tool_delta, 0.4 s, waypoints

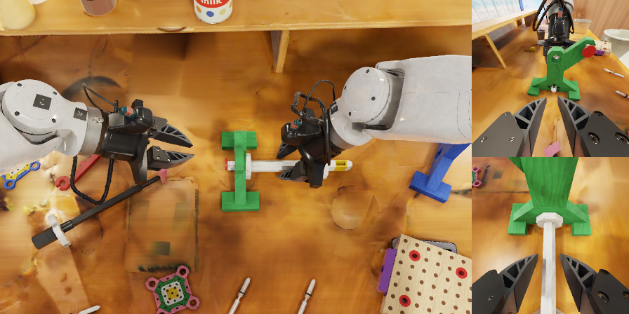R 98 753 329, -49 87 -2, -3 0 100, 39. L -87 679 324, 79 60 11, 14 -1 -99, 29. Camera 784, 0 91 42, 100 0 0

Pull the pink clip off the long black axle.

R500500500500500500501 L385534425536472466499
